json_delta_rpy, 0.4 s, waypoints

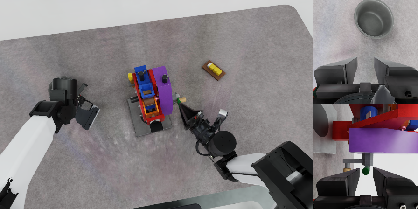R 402 -124 115, 90 43 -5, 4 2 100, 24. L 483 252 90, 49 23 -84, 70 -68 22, 29. Camera 162 1 748, 38 -6 -92, -16 -99 0

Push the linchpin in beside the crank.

{"right": {"position": {"x": -1.6, "y": 1.3, "z": 4.1}, "rotation": {"roll": 0.4, "pitch": -1.0, "yaw": 0.6}, "grip": 0.15}, "left": {"position": {"x": 0.1, "y": -0.1, "z": 0.1}, "rotation": {"roll": 0.1, "pitch": 0.1, "yaw": 0.0}}}
